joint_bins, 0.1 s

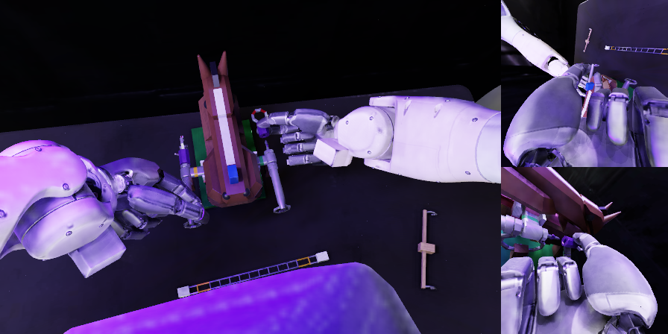R joints 108 -24 -60 73 65 12 -12, 551 -59 152, 20 98 1, -3 0 100, 16, tips -45 -80 192, -43 -106 197, -27 -77 97, -7 -80 92, 12 -87 82. L joints 145 -35 -64 116 14 1 -17, 362 54 252, -38 -77 -51, 53 27 -80, 13, tips -44 80 186, -43 107 192, -27 81 96, -7 82 90, 12 88 79. Camera 173 13 798, 42 -6 -91, -13 -99 0

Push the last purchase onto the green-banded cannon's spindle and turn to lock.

128 128 128 128 128 128 128 0 128 128 128 128 128 128 128 128 128 128 128 128 128 128 128 122 123 128 128 134 128 133 28 128 128 128 128 128 128 128 128 128 128 128 128 128 128 128
